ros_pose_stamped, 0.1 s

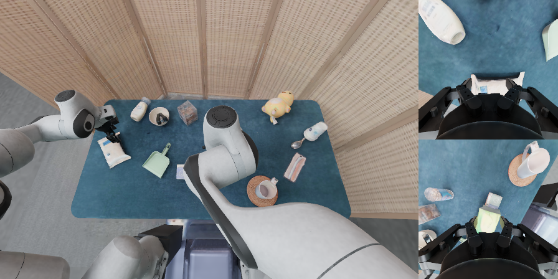R 402 -29 230, 0 0 -100, -92 -40 0, 58. L 540 523 77, -2 -2 -100, -84 -55 3, 84. Camera 213 -18 869, 39 4 -92, 7 -100 -1
right_pose: {position: {x: 0.4018, y: -0.0293, z: 0.2303}, orientation: {x: 0.837, y: -0.548, z: 0.000, w: 0.001}}
right_gripper: {position: 0.0578}
left_pose: {position: {x: 0.5401, y: 0.5226, z: 0.0773}, orientation: {x: 0.880, y: -0.476, z: -0.002, w: 0.015}}
left_gripper: {position: 0.0836}

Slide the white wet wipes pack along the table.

right_pose: {position: {x: 0.4017, y: -0.0294, z: 0.2304}, orientation: {x: 0.837, y: -0.548, z: 0.000, w: 0.001}}
left_pose: {position: {x: 0.5440, y: 0.4984, z: 0.0439}, orientation: {x: 0.882, y: -0.472, z: 0.001, w: 0.002}}
